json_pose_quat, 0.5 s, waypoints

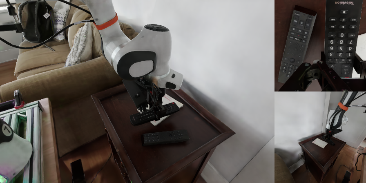R 498 -21 61, 2 -1 -100, 11 99 -1, 51. Camera 258 -366 530, 33 69 -64, 89 -45 -3
{"arm": {"position": [0.498, -0.021, 0.061], "rotation": [0.011, 0.054, 0.998, -0.005], "gripper": 0.051}}

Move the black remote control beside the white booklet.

{"arm": {"position": [0.478, 0.101, 0.060], "rotation": [-0.001, -0.058, 0.998, 0.000], "gripper": 0.010}}
